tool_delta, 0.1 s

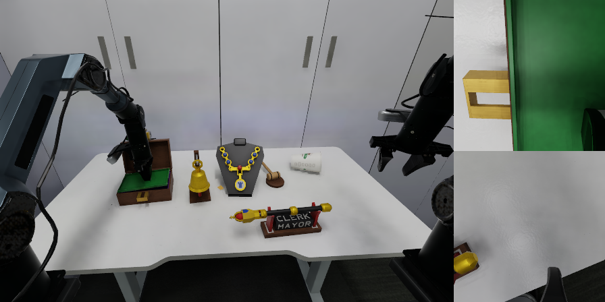R 406 284 431, 8 97 24, 95 0 -31, 48. L -277 433 604, 6 100 -6, -16 7 98, 10. Camera 505, 0 48 88, 100 0 0

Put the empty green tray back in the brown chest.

R500500500500500500501 L500497506501503500490
